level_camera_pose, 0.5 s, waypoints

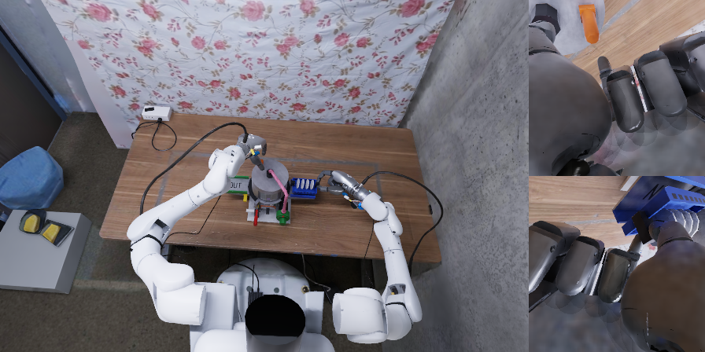R 253 1116 626, -71 71 5, -7 -1 -100, 10, tips -53 -153 226, -53 -171 227, -21 -142 134, -1 -145 130, 17 -145 120. L 10 993 658, -1 100 0, 6 0 100, 57, tips -84 134 217, -83 204 217, -35 150 115, -15 151 116, 7 157 113. Camera 1264, 2 86 51, 100 -2 0
R563779406429571505493499400010t500500500i500500500m500500500r500500500l500500500 L503748414499600500506500600057t500500500i500500500m500500500r500500500l500500500

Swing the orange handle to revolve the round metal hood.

R563779407429571505493499400000 L502758414500600499506501600060t500501500i500499500
